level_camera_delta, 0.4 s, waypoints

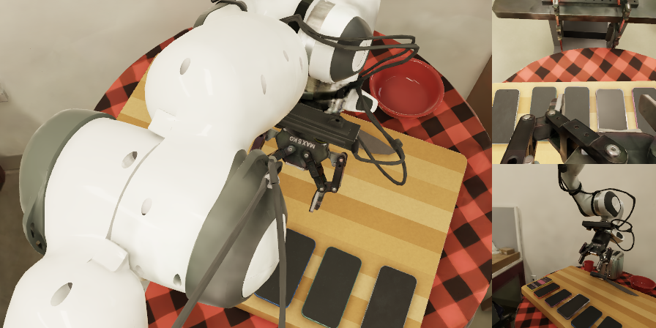R 60 869 414, -27 75 -60, -91 0 41, 88. Camera 1146, 0 88 48, 100 0 0

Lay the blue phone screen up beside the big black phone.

R476471502513498494501
